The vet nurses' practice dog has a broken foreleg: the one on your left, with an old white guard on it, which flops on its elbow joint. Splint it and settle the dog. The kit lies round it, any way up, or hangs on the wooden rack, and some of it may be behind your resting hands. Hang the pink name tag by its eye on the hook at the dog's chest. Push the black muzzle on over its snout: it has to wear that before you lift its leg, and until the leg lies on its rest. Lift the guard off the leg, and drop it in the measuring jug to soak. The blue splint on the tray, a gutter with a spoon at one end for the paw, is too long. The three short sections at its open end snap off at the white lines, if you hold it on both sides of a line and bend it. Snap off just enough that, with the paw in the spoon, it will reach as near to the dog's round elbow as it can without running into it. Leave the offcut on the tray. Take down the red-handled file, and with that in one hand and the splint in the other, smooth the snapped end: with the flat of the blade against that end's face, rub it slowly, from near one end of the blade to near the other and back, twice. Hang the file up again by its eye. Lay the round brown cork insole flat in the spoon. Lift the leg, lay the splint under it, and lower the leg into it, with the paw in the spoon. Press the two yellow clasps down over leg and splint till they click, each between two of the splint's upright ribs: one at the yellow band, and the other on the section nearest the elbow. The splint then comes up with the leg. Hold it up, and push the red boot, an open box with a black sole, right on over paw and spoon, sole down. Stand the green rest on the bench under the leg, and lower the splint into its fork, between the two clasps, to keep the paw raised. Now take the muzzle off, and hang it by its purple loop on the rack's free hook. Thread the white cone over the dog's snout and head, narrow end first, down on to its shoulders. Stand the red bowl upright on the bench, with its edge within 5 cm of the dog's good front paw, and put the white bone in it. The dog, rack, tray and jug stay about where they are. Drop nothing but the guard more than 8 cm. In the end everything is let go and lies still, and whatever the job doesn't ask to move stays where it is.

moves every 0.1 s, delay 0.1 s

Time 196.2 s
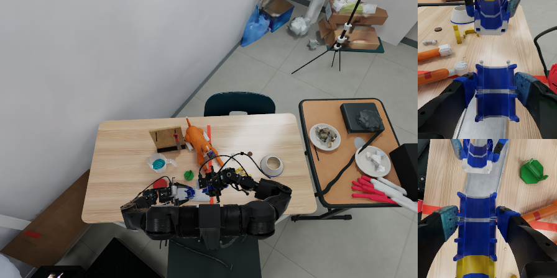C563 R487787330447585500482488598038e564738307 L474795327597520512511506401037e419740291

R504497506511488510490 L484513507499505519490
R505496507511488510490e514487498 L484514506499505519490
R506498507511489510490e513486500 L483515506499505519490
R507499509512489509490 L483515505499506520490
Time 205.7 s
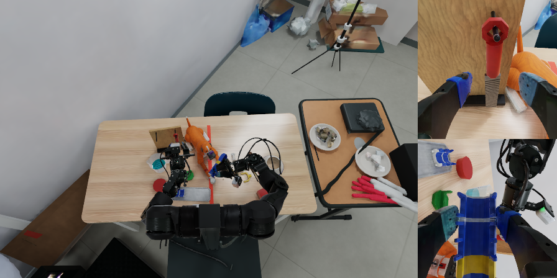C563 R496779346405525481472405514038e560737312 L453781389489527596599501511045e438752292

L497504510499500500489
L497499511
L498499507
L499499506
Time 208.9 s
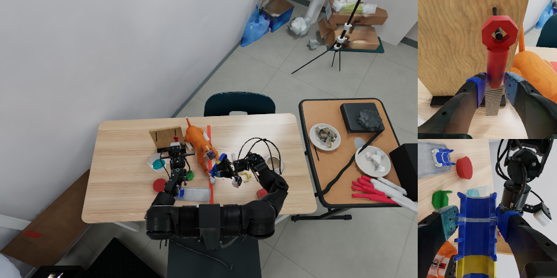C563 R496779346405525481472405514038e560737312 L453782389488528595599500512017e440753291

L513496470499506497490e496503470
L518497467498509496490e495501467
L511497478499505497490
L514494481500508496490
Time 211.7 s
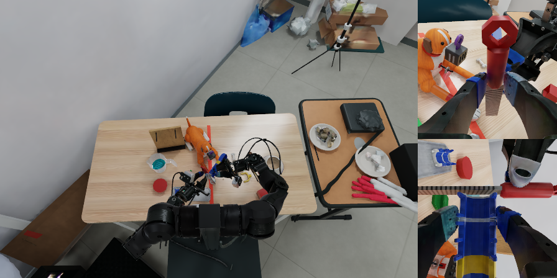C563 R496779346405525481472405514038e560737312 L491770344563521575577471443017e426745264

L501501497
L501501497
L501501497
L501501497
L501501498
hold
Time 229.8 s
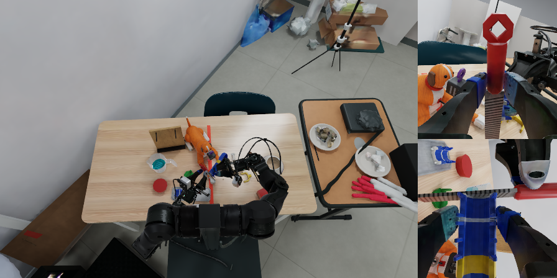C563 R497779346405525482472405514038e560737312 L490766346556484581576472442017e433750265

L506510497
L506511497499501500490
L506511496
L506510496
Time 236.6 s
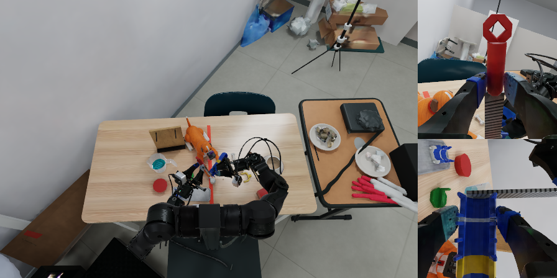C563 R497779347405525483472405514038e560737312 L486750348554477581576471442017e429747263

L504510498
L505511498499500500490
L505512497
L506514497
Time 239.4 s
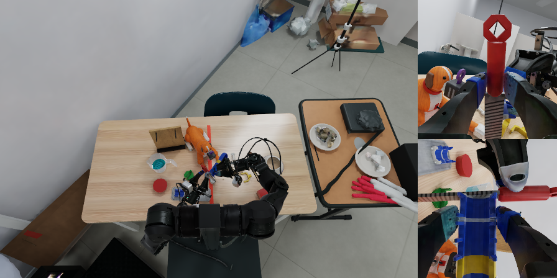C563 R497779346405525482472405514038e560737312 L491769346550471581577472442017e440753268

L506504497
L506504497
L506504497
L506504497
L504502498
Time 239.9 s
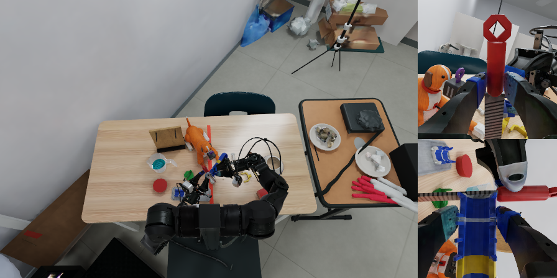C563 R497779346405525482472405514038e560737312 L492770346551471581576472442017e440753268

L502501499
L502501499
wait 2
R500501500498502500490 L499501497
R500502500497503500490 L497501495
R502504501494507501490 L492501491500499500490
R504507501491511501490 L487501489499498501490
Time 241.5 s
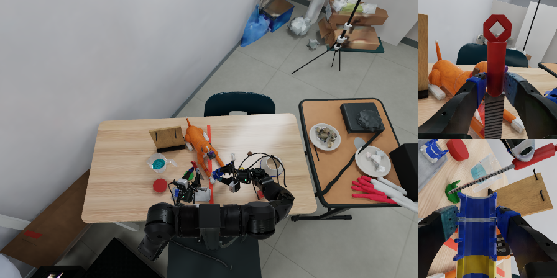C563 R500786346403520515492419558038e566741300 L476771354527490596594480472017e439752263

R510512501487516499490 L469507528495482508490
R511512501487516499490 L469508527496482508490
R511512501487516499490 L469512527496482509490
R511513501487516499490 L469516526495482509490
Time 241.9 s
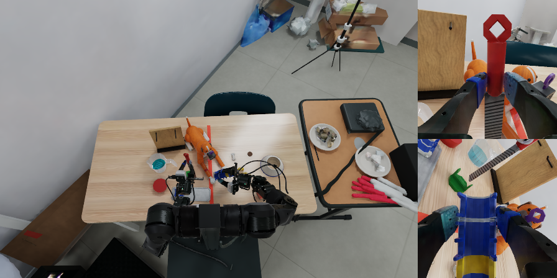C563 R503790347408524532508431572038e568741294 L466775364505498600599489495017e443754267

R508509500492509499490 L478510517497488505490
R509509500492509499490 L481509516498491504490
R511511502489514498490 L479513520497490506490
R512514500486516498490 L478510525498490505490
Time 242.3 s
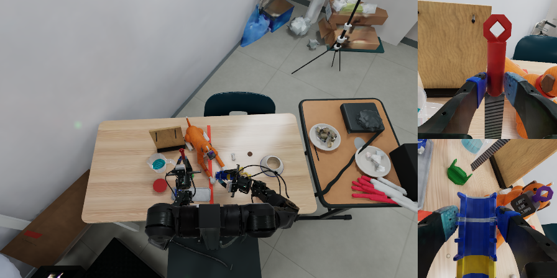C563 R505793348414528543521442579038e569742290 L460779372491503600599496509017e447756274

R511512499486515499490 L481508524498493504490
R511512500487515499490 L486505520499495502490
R511513500487515499490 L488502517500497501490
R511513499486515499490 L490501512
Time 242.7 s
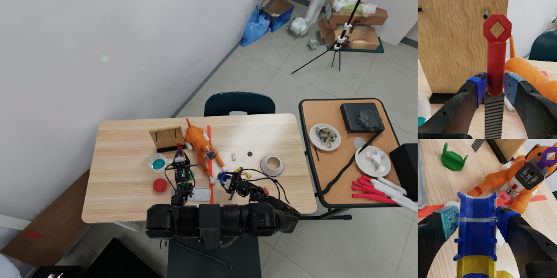C563 R508797348424536554539458582038e569742285 L457782380486505599599499514017e449757281

R511512499486515499490 L490500508
R510511499487514500490 L491500504
R509512499487514500490 L492499501
R510512499487515499490 L492499500
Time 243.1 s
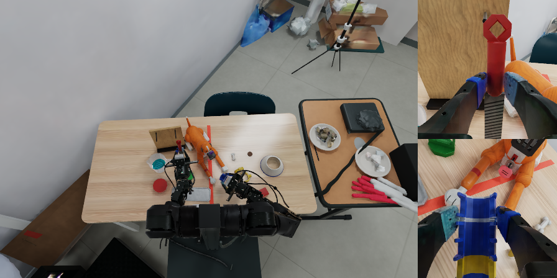C563 R510801348434545560554472579038e569743282 L457781382486504599599499514017e449757284

R509512499487515499490 L492500500
R510512499487515499490 L492501500
R510511500487515500490 L492500500
R508507500492509499490 L494499500
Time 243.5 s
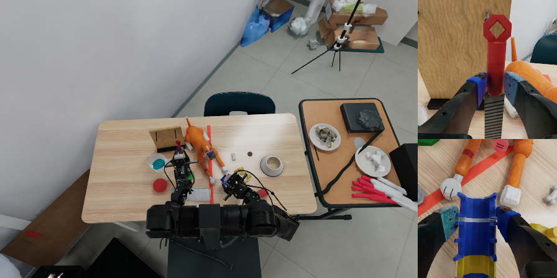C563 R513805348447556563570487571038e567744279 L456781382486504599599499514017e449757284

R508506500493508499490e495504494 L496499500
R509508499492510499490e494504493 L498500500
R508509499491510499490
R508509499491509499490
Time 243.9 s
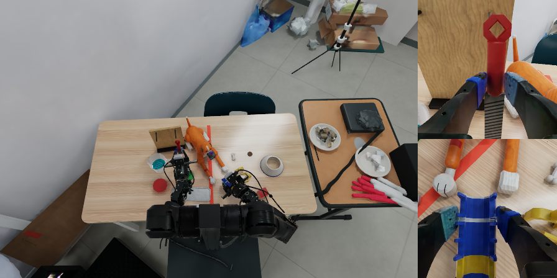C563 R514808348455564563579496561038e565746278 L456781382485504599599499515017e449757284

R509508500491510499490
R508506500494507499490
R506504499496504499490
R506505498496504498490
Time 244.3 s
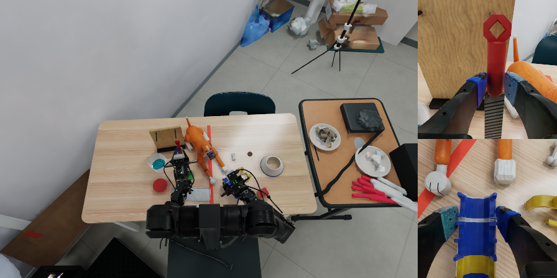C563 R516809348460568561585501553038e563747277 L456781382485504599599499515017e449757284

R506504498497503498490
R504503498
R505503498
R505503499
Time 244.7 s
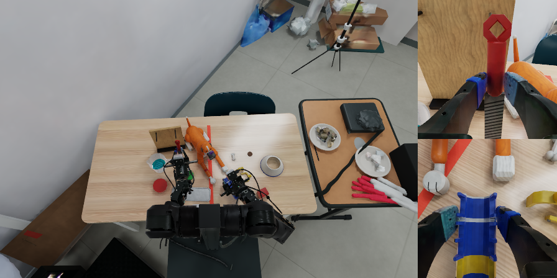C563 R516810348462569561586502551038e563747277 L455781382485504599599499515017e449757284

R505503498
R505502499
R503502499
R502501500
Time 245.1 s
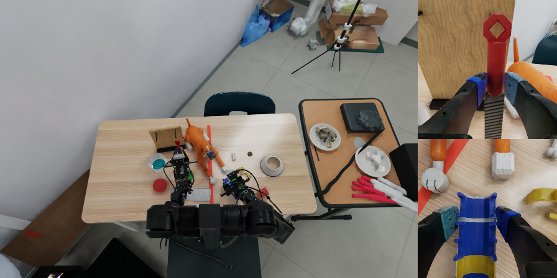C563 R516810348463570561586502551038e563747277 L455781382485504599599499515017e449757284

R502501500
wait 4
L499500500
L499500501
L498500502
L499499503
L498500505
L498500506
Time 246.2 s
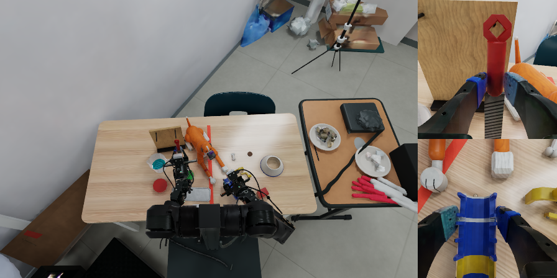C563 R517810348463570561586502551038e563747277 L455781383485503599599499516017e449756285

L498501506
L499501505
L500500504
L500501502
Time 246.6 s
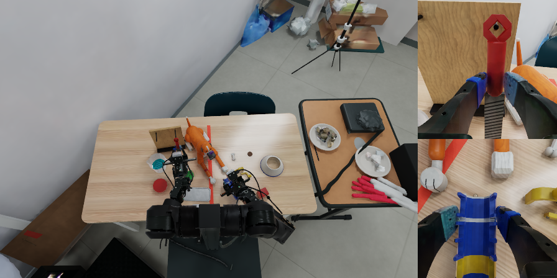C563 R517810348463570561586502551038e563747277 L454781385484503599599499516017e449756287

L501501501
hold
hold
hold
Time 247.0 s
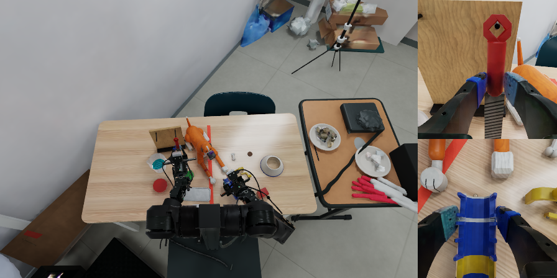C563 R517810348463570561586502551038e563747277 L454781386484504599599499516017e449756287

hold
L501500501
L500500502
L500500503
L499500504
L499501505
L499502506
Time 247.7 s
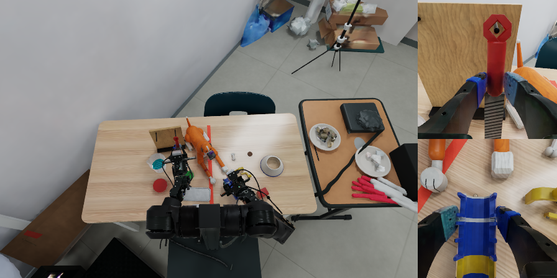C563 R517810348463570561586502551038e563747277 L453781387485503599599500515017e449756288

L499502506
L500501505
L501500503
L501500502
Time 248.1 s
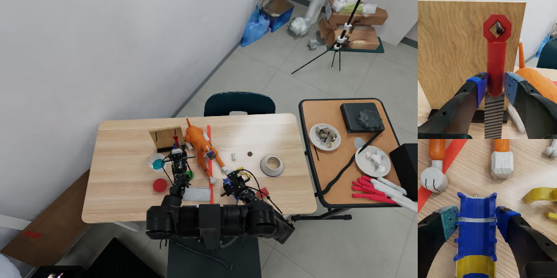C563 R517810348463570561586502551038e563747277 L453781389485504599599500515017e449756291

Le496499503
Le496499503
hold
hold
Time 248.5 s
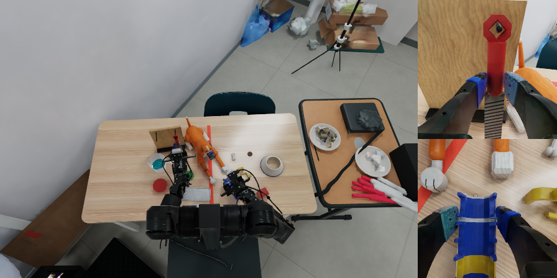C563 R517810348463570561586502551038e563747277 L453782389484504599599498516017e449755291

hold
hold
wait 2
L500501501
L500501502
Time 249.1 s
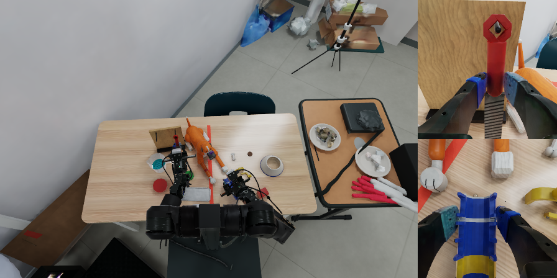C563 R517810348463570561586502551038e563747277 L453781389484504599599499516017e449755292

L500500504
L500501506
L500501506
L500501505
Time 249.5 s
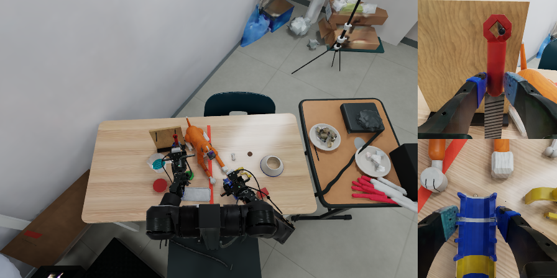C563 R517810348463570561586502551038e563747277 L452782391485504599599500515017e449755293

L501502503500499499516
L502502502500499499516
L502502501499500499514
L501503500
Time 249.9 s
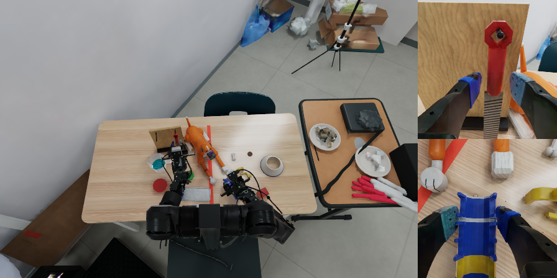C563 R517810348463570561586502551038e563747277 L452781392484502599599500516031e450755295

L501503499
L501503499
L500503499
L500503499
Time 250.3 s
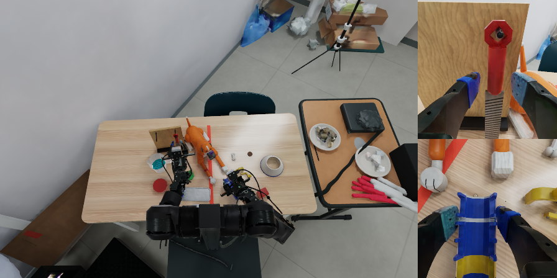C563 R517810348463570561586502551038e563747277 L452782392484503599599500516032e450755295

hold
hold
hold
hold
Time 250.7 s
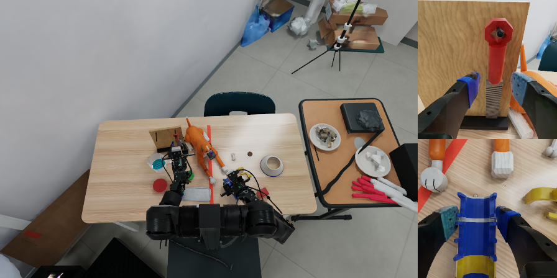C563 R517810348463570561586502551038e563747277 L452782392484503599599500516032e450755295

hold
hold
hold
hold
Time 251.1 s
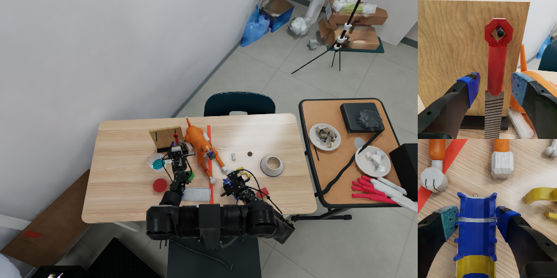C563 R517810348463570561586502551038e563747277 L452782392484503599599500516032e450755295

hold
hold
hold
hold
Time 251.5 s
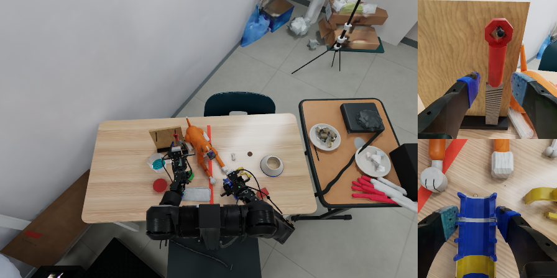C563 R517810348463570561586502551038e563747277 L452782392484503599599500516032e450755295

hold
hold
hold
hold
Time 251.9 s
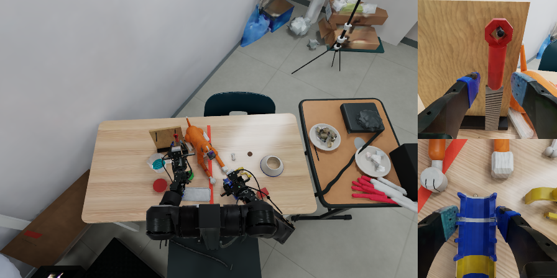C563 R517810348463570561586502551038e563747277 L452782392484503599599500516032e450755295

hold
hold
hold
hold
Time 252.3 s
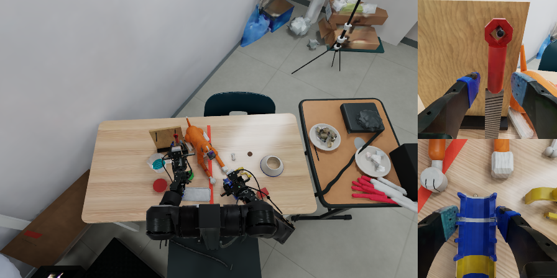C563 R517810348463570561586502551038e563747277 L452782392484503599599500516032e450755295

hold
hold
hold
hold
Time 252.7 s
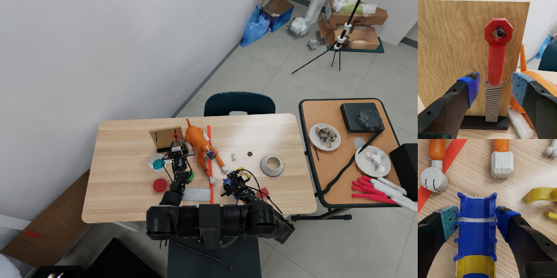C563 R517810348463570561586502551038e563747277 L452782392484503599599500516032e450755295

hold
hold
hold
hold
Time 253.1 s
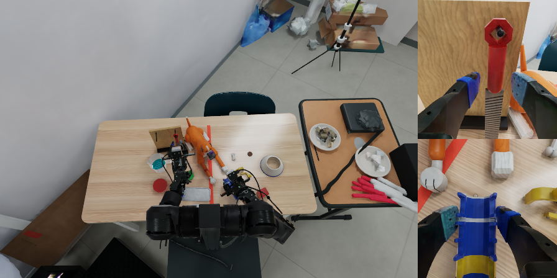C563 R517810348463570561586502551038e563747277 L452782392484503599599500516032e450755295

hold
hold
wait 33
R501501501 L501500497
R501503502 L501500494
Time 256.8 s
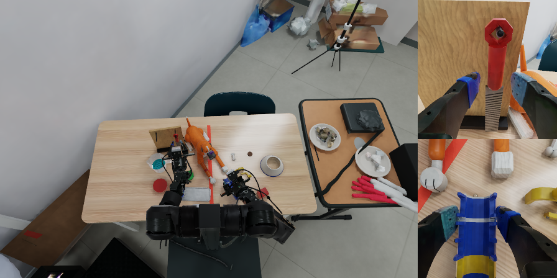C563 R517810348463570561586502551038e563747277 L452782392484503599599499516032e450755294

R502507503 L502499487
R501509504 L502498484
R499506503 L500499488
R499506502500500501490 L500498491
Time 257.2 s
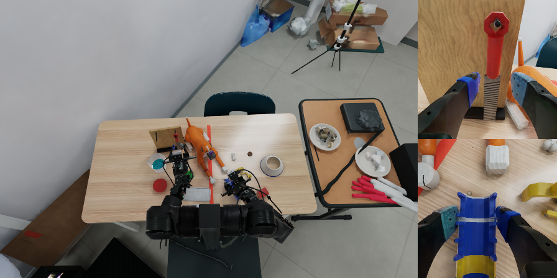C563 R519814348464571561587501550038e562748278 L453783387484504599599498516032e449756290

R498505502 L501497491
R499505502 L501499491
R498504502 L501499492
R498503502 L500498494
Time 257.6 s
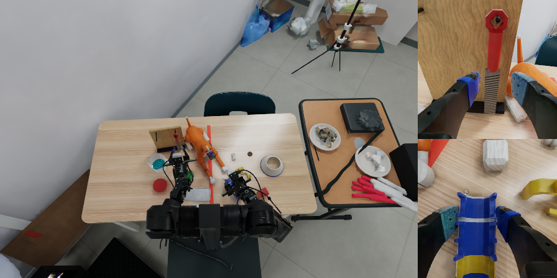C563 R519815349464571561587502549038e561748278 L454782384483504599599498517032e448756287

R497503501 L501499494
R498504501 L501499494
R497502501 L501499495
R498501501500499501514 L500498498
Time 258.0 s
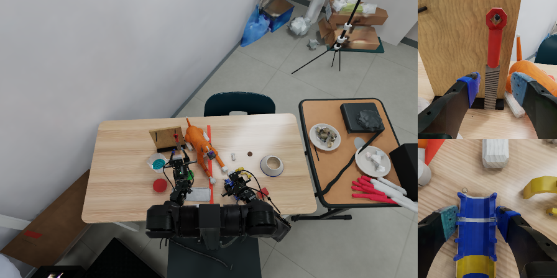C563 R519817349464571561587502549038e560749279 L454782382483504599599498517032e448756284

R497500501500499501512
R498500502500500500510
R498500501
hold
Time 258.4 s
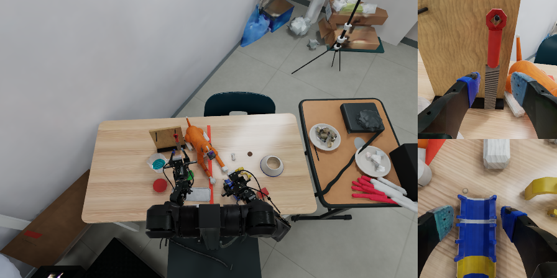C563 R518817349463570561587503550048e560749279 L454782381484504599599498516032e448756284

hold
hold
hold
R501498497 L502502497499500500521
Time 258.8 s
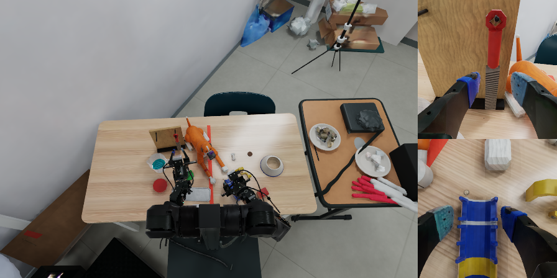C563 R518817349463570561587503550048e560749279 L454782381484504599599499516032e448756284

R503495495 L505503495497501500521
R507487491 L511507490492502500513
R511482488500501500500 L515508486489502499500
R516475494500505500500 L521510480486502498500
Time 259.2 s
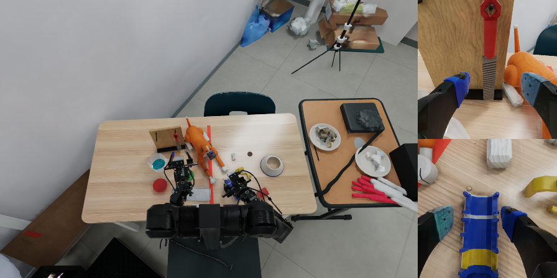C563 R520813346463571560586502550048e563747277 L458785378485514598599500515052e447756281

R518470501500508500500 L524511477484503498500
R519471513501511500510 L524511478485503498500
R520475521500513500510 L521510480486502499500e510501486
R516482519500510499506 L516507485489502499500e513501487
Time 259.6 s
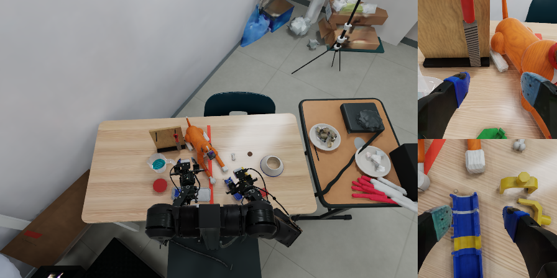C563 R527804349472572564593503537057e567744275 L466790369489536593599504511052e447756276

R517486524501511499500 L517508485489501497500
R520489527500514500500 L516508484488501498500
R518491525501513500500 L517507485489501498500
R520497525500513499500 L519507485489502497500e514501493
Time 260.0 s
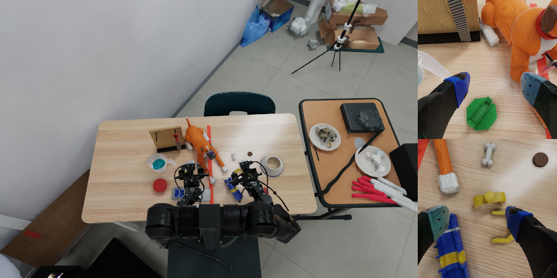C563 R534799359483571568598502522057e566745278 L472794363491551586600503509052e450756273

R522503527499514499500 L520509483487502498500e517501492
R519502525500513499500 L517509485489501497500
R519507523500513500500 L516508486489501498500
R520513524499514500500 L519509483487501499500
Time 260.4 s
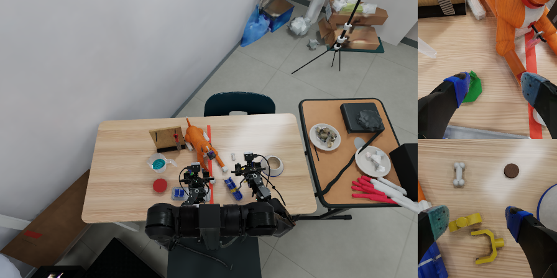C563 R540800368494572569600501507057e563747284 L478797357494563577600502506052e453756271

R520512523499513499500 L519507485489502498500
R516512520500510499500 L518506487490502498500e514500498
R514513517500509500500 L516506488490502498500e515500499
R513513514500508500500 L517506487490501497500
